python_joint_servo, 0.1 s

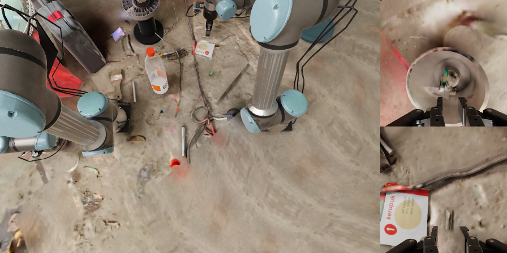R joints 109 -66 105 -129 -90 117, 496 -92 53, 0 0 -100, 99 -13 0, 35. L joints 187 -90 151 -160 -102 -7, -118 730 25, 19 19 -96, -95 -22 -23, 26. Camera -304 29 991, 26 -1 -97, -1 -100 1
right.servo_j([1.905, -1.156, 1.839, -2.250, -1.568, 2.045])
right.gripper.move(0.035)
left.servo_j([3.264, -1.575, 2.633, -2.798, -1.785, -0.130])
left.gripper.move(0.026)

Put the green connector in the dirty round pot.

left.servo_j([3.283, -1.674, 2.608, -2.670, -1.788, -0.111])
left.gripper.move(0.027)
